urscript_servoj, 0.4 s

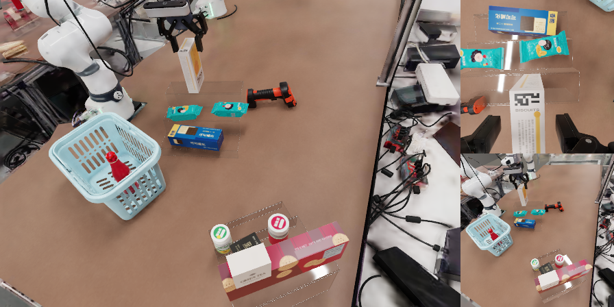R joints -8 -34 22 -146 13 114 82, 361 103 286, 0 0 -100, -97 -25 0, 64. Camera 885 -598 726, -35 57 -75, 91 41 -12
servoj([-0.1448, -0.5981, 0.3851, -2.5539, 0.2210, 1.9891, 1.4250])
rq_move(0)

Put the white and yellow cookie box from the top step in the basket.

servoj([-0.1438, -0.5985, 0.3935, -2.5661, 0.2209, 2.0036, 1.4315])
rq_move(120)
